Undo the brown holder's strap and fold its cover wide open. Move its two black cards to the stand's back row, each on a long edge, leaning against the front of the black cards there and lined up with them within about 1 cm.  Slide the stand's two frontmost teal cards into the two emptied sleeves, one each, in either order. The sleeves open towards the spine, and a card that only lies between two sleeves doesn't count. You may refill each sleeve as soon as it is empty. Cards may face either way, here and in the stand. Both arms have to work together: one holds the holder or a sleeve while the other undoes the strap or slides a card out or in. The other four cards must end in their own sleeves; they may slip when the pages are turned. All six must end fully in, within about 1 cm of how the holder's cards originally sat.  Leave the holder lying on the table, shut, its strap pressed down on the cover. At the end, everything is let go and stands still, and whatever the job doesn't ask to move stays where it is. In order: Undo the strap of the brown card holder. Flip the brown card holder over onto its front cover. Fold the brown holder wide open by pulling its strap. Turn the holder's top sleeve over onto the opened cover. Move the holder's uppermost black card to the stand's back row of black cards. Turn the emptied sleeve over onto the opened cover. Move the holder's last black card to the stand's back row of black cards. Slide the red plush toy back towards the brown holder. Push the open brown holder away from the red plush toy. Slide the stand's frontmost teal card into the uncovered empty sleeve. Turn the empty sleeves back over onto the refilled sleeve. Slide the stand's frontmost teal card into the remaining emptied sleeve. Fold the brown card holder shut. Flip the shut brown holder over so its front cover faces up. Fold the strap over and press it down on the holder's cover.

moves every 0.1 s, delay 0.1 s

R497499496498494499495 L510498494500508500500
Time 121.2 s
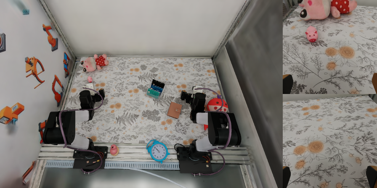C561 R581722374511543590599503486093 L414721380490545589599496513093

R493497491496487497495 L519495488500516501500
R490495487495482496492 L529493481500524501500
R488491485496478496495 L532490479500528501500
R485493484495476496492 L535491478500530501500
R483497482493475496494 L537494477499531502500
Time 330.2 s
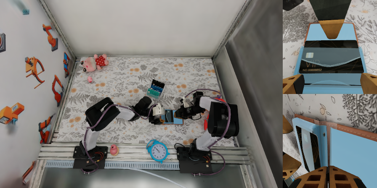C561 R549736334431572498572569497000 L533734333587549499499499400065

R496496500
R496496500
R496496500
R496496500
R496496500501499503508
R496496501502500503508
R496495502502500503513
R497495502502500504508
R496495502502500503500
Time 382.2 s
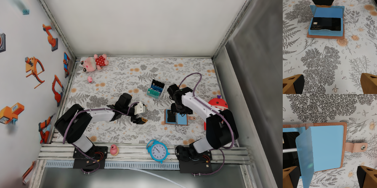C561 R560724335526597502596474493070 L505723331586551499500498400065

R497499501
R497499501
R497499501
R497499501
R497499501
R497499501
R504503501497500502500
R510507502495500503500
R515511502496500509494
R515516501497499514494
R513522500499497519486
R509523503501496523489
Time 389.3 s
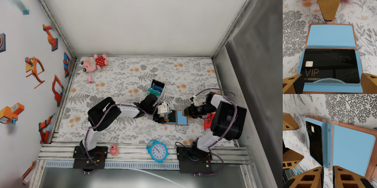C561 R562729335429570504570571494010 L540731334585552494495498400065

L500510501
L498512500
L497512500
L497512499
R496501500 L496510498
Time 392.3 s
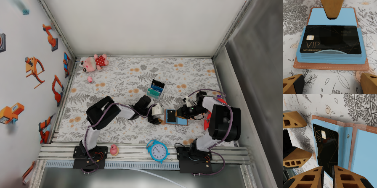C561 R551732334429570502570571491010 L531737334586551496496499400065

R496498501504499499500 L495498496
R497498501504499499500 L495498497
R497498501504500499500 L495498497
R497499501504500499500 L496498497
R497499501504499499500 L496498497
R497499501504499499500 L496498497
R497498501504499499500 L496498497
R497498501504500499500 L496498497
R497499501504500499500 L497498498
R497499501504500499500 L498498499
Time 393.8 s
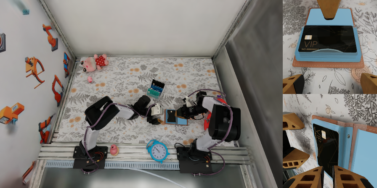C561 R551732334429570502570571492010 L530736333586552495495498400065

R501502500 L512481503503500496500
R500503500 L516478504503500495500
R501504500501501499500 L521481504503500496500
R502505500 L525483506502499496500
R502506501501502498500 L526489504501499497500
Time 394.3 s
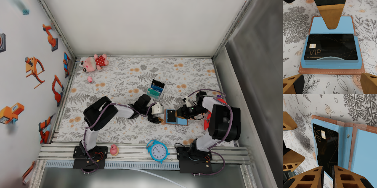C561 R551732334429570502570571491010 L533730335588548496494501400065

R503507501501502498500 L524498502
R503508501501502497500 L518510502498498501500
R503508500501502497500 L514518503497497503500
R503509500501502497500 L510521503497497504500
R503509499500502497500 L508521503497497504500
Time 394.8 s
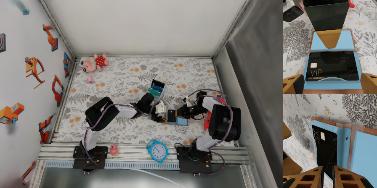C561 R551732335429570502570571491010 L537729334589546494493502400065

R503509500500502497500 L508519503497497503500
R504509500500502497500 L507520503497497503500
R504509499501502497500 L507522502497497504500
R503509499500502497500 L507521502497497504500
R503509499500501497500 L507518503498497503500
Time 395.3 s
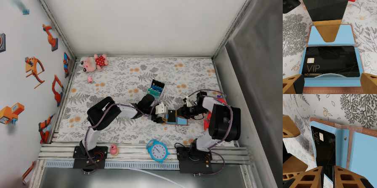C561 R551733335429570503570571491010 L537732334588548494493500400065

R503508499500501497500 L507515503498497503500
R503508499501501497500 L508513503498497502500
R503507500501501497500 L508513503498497502500
R503507500501501497500 L508513503498497502500
R503507499501501497500 L508513504499497502500
R503507499500501497500 L508512504499497502500
R503507499500501497500 L508512504499497502500
R503507499501501497500 L508512504499497502500
R503507499501501497500 L508512503499497502500
R503507499501501497500 L508512503499497502500
R503507499501501497500 L505511502499497502500
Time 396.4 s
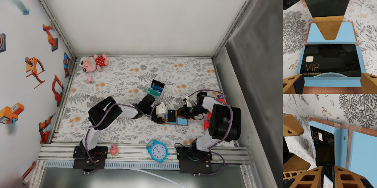C561 R551733335429570503570571490010 L538733334587549494493499400065

R503507499500501497500 L505508503
R503506500500501497500 L504507503
R502504501501501497500 L504507503
R502504501 L504507503
R502503500 L505507503
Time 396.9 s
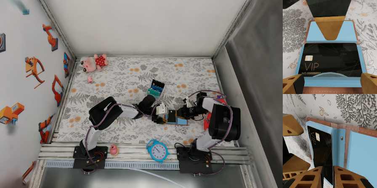C561 R551734334429571504570571490010 L538734334587549494494499400065

R502502500 L505507503
R502502500 L504506502
R502502500 L504504501
R502502500 L503504501
R501502500 L503504501
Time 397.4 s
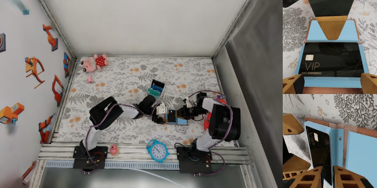C561 R552735334430571504571570490010 L538734334587550495495499400065

R501500501 L503504501
L503504501
L503504501
L503504501
R500498501 L502504501
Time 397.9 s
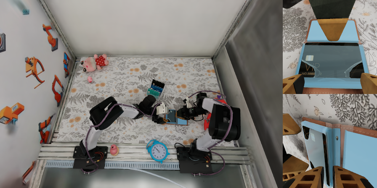C561 R552735334431572503571569489010 L539734334587550495495499400065

R500498501 L501504501
R500498501 L500504500
R500498501 L499504500
R500498501 L498504500
R499498501 L498504500
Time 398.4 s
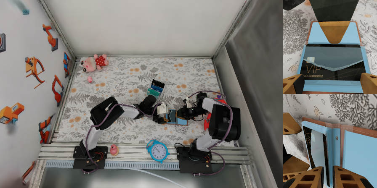C561 R552735334431572504571569490010 L539734334587549496496499400065

R499499501 L498504499
L498504500
L498504500
L498504499
R500503500500501500500 L499503500
R500506499 L500502500500500500500
R500508498499502500500 L500501500
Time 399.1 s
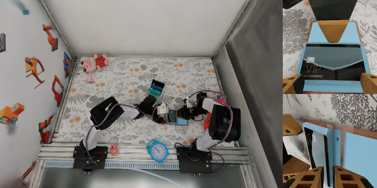C561 R552735335431572505571569490010 L540734334587549496496499400065

R500506498
R500504500
R500503500
R500503499
R500503499
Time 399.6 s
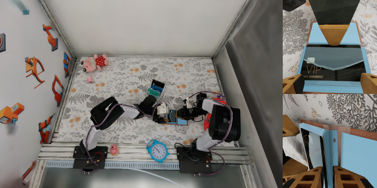C561 R552736335431572506571569489010 L540734334587549496496499400065

R500503498
R500503498
R500503498
R500503498
R500503498
R500503498
R500502498
R500502498
R500502499
R500502499
R500502499500500500500
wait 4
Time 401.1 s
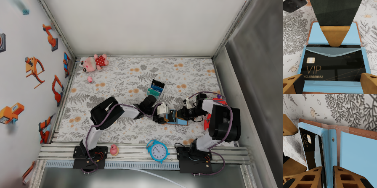C561 R552737334431572506571569489010 L540734334587549496496499400065

R500500500500500500495
R500500500500500500495
R501501500500500499495
R502502500
R502502500
R502502500
R502502500500500498508
R502502500
R502502500
R502502500
R502502500
R502502500
R502502500
R502502500
R501502500
R501502500
R501502500
R501502500
R501502500
R501501500
hold
R501501499
R503501500
R505500500
R508499500
R511499500
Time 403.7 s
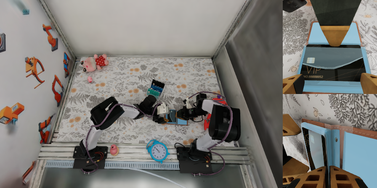C561 R551736334430571506570570489002 L540734334587549496496499400065

R510499500
R512499500
R513499500
R511500500
R508499500
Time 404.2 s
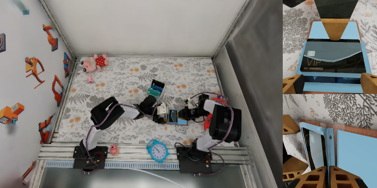C561 R555736334430571508571570488002 L540735334587549496496499400065

R504498500
R503498500
R503498500
R503498500
R503498500
R503498500
